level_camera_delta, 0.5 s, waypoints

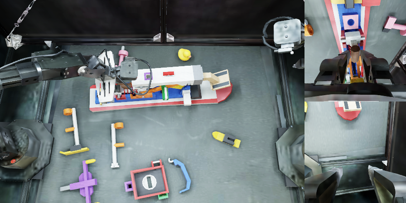R 336 564 323, -9 98 19, 5 -19 98, 39. L -134 752 336, 35 93 14, -4 -13 99, 19. Camera 849, -4 94 35, 100 4 0

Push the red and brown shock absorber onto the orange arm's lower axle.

R500500500 L493511498500501491481
